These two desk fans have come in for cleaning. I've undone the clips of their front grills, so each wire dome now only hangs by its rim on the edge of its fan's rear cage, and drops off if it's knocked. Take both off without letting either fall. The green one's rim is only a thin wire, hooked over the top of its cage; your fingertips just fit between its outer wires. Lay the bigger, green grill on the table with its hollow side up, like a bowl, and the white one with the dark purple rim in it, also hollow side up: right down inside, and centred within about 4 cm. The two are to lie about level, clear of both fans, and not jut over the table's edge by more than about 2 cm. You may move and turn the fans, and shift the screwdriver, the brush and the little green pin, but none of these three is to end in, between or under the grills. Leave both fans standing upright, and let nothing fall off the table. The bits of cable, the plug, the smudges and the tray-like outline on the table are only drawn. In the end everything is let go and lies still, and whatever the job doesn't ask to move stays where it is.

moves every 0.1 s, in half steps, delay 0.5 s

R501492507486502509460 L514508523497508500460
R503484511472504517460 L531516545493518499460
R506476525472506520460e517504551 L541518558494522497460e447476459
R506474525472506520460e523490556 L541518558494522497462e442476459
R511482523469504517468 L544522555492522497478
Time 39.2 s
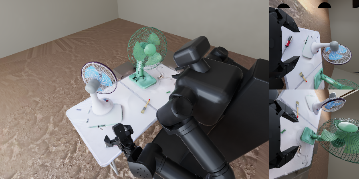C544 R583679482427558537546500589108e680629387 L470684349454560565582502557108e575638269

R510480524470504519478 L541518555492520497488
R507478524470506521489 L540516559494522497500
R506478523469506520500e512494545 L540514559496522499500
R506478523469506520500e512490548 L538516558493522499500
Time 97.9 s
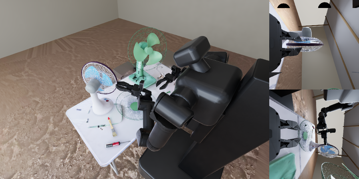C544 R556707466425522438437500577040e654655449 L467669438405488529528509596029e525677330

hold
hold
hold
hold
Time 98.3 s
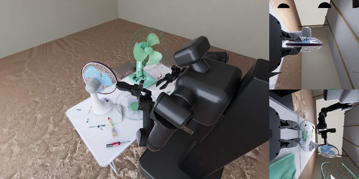C544 R556707466425522438437500577040e654655449 L467669438405487529528509596022e525677329

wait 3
L503500500
L506500500
L507500501
L507500504
L506502503
L504502501
L504500501
L503500503
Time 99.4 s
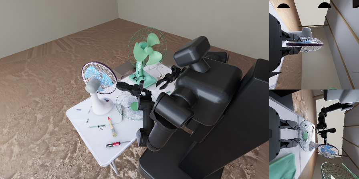C544 R556707466425522438437500577040e654655449 L467669437405487529528509596020e525677330

L503500503
L503500503
L504498501
L504498501
L503498503
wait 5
L503500503
hold
hold
hold
hold
L499500501
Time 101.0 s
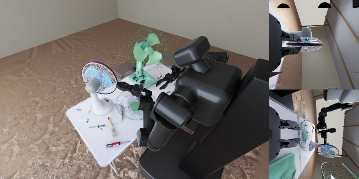C544 R556707466425522438437500577040e654655449 L467669438405488529528509596020e526677330

L497498503
L497498503500500500479
L499498501500500500479
L499500501500500500483
L497500500500500500483
L497500500500500500484
L499498499
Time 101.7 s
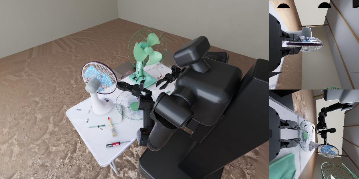C544 R556707466424522438437500577040e654655449 L467669438405487529528509596019e526677330

L499498499
L499498499
L499498499
R486458489513502501461 L499498499
R469418478527502501461 L500500500
R467398465533496501471 L500500500
R470398459530496501491
R467402462531498503500
R462404465533498501500
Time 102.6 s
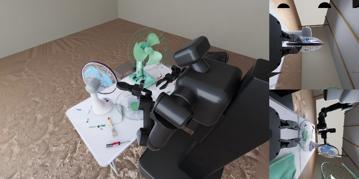C544 R555705466424523439438498578035e656653450 L467670438405488529528510596017e526677330

R453406465534498503500
R448406465535500504500e509474511
R442410465535500504500e496478521
R438408466535500504500
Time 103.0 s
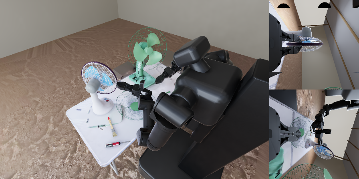C544 R547686461423534447439481577000e667640453 L467670438405488529528510596017e526677330

R433408468537498503500
R433406468538498504500
R429414466538498504500
R426424464538498504500
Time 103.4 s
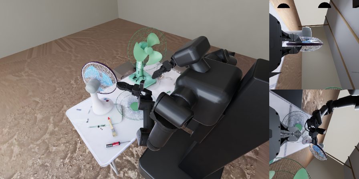C544 R539670456422544456440464571000e671632455 L467670438405487529528510596017e526677330

R433448471534496503500
R438470483533500498500e367252526
R442484482528500497500e378346503
R443494472523496497500
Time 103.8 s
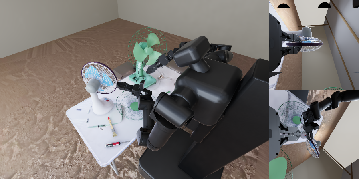C544 R523650450420553471442445560000e663618469 L467670438405487529528510596017e526677330

R436498476520498500500
R433500476520500500500
R435506475518500499500
R432508475518498501500
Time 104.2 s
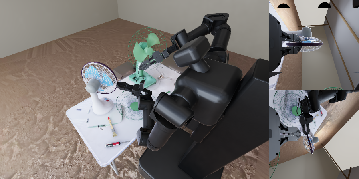C544 R511640446418554481444433549000e644577482 L467670438405487529528510596017e526677330

R431510476518498501500
R458510483511500500500
R455506483510500501500e439500485
R442510485513500501500e425502476
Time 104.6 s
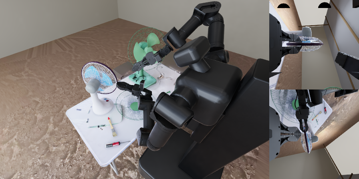C544 R497639441419557490444426538000e619560479 L467670438405487529528510596017e526677330

R431510476514500500500
R436516482513500499500
R443518486510500501500
R456520493507500501500
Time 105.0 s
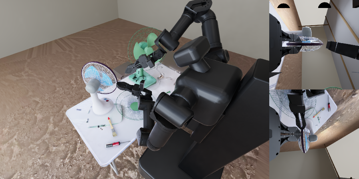C544 R485640437418557496445422529000e600555474 L467670438405487529528510596017e526677330

R472514494
R477512497e479522504
R479512499e483526509
R483514500
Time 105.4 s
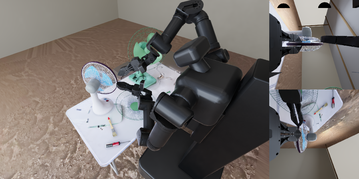C544 R474642434418557501445420523000e587555468 L467670438405487529528510596017e526677330

R484510501
R489510500
R489508500
R489508500
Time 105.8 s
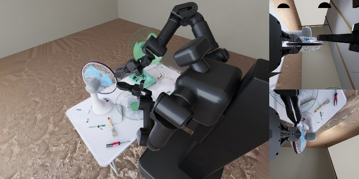C544 R466645433418557503445419520000e579558466 L467670438405487529528510596017e526677330

R490508501e493522510
R492508500e494524511
R494504500
R497500503
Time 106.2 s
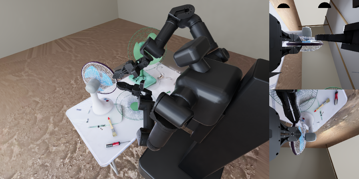C544 R464647432418557503445419521000e577561467 L467670438405487529528510596017e526677330

R499498504
R499498504
R499498504
R499498504
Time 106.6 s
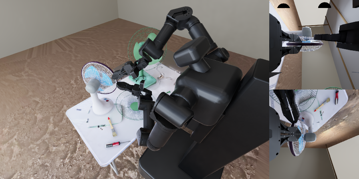C544 R462649432418557503445419520000e575564468 L467670438405487529528510596017e526677330

hold
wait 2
R496502501
R492504503
R494506500
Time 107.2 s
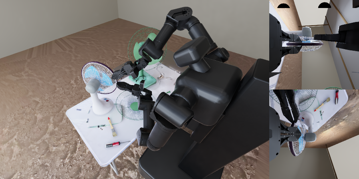C544 R462649432418557503445419520000e575564468 L467670438405487529528510596017e526677330

R496506499
R493506499
R493506499e496518507
R496506499e496520510
R496504499
R494502500
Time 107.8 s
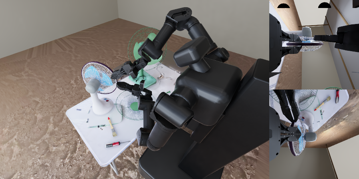C544 R461649433417556503445419521000e575565468 L467670438405487529528510596017e526677330

R494502500
R494504500
R496506501
R500500500
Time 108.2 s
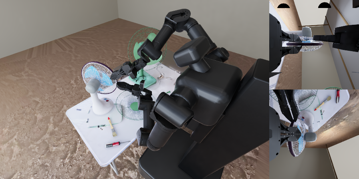C544 R459650433418557503445419520000e574567469 L467670438405487529528510596017e526677330

R500500500
hold
hold
hold
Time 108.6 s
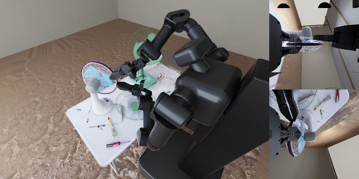C544 R458650433417556502445419520000e574568469 L467670438405487529528510596017e526677330

hold
hold
hold
L500500500500500500509
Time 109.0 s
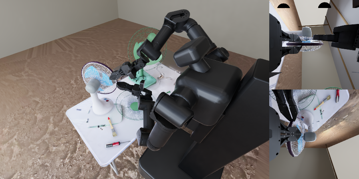C544 R458650433418556503445419520000e573568469 L467670438405487529528510596017e526677330

hold
hold
L501500499
hold
L503500497
hold
L504500499
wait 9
L503502500
L506502500
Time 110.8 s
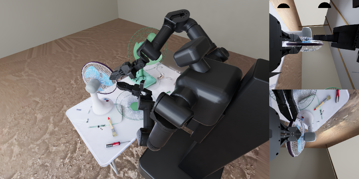C544 R458650432418557503445419520000e573568468 L468669438405487529527509596017e526677330

L506502500
L506502500
L506502500
L506502500
L504502501
L504502501
L504502501
L504502501
L504502501
L504502501
L504502501
L504502501500500500490
L504502501
L504502501
L504502501
L504502501
L504502501
L504502501
L504502501
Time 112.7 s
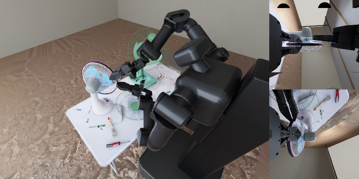C544 R458650432418557503445419520000e573568468 L468669438405487528527509596017e526677330

L504502501
L504502501
L504502501
L504502501
L504502501
L504502504500502500490
L506502508500504500490
L507502510
L507500513499506499490
L509500514499508499490
L509500514499508499490
L507500513
L507500510
L507500510
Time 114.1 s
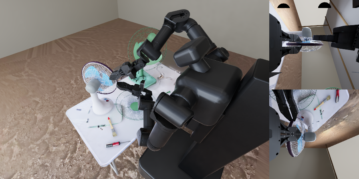C544 R458650432418557503445419520000e573568468 L468669438405487528527509596017e526677330

L507500510
L507500510
L507500510
L507500510
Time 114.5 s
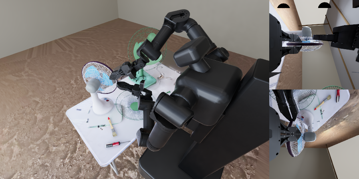C544 R458650433418556503445419520000e573568468 L468669439406488530529510595017e525677329

L504500507
L503500503
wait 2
L500498503
L500496503
L499496501
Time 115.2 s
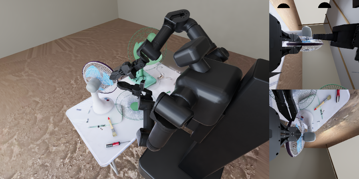C544 R458650433418557503445419520000e573568468 L468669439406488532531510595017e525677330

L499494501
L499494501
L499494501
L499494504501502501490
L499494504e484496499
L499494501e486496497
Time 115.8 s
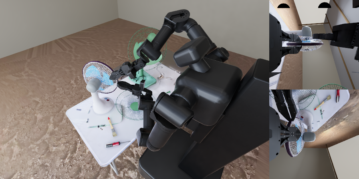C544 R458650433418557503445419520000e573568468 L469669440406489532531510594017e525677330

L497494500
L499494499
L499494499
L499494499
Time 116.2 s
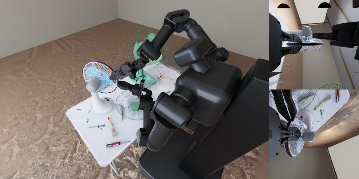C544 R458650433418557503445419520000e573568468 L469669440406489533532510594017e525677330

L499494499
L499494499
L497494497
L497496497501498501507
L497498497501494501500
L497498497501490501500
L497500497503490500500
L497502497503492500500
